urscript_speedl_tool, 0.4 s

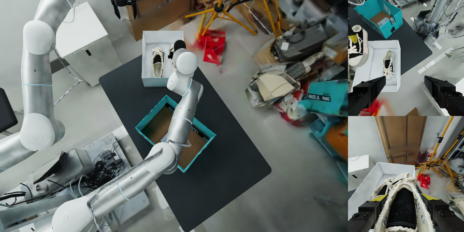R 29 1042 678, -9 77 63, 99 1 13, 69. L -269 934 853, -1 96 -28, -100 0 0, 84. Camera 1309, 0 96 26, 100 0 0

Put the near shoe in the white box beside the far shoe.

speedl(in_tool([0.109, -0.065, 0.109, -0.17, 0.08, 0.20]), a=5) # right
rq_move(171) # right
speedl(in_tool([0.000, 0.000, 0.000, 0.00, 0.00, 0.00]), a=5) # left
rq_move(2) # left
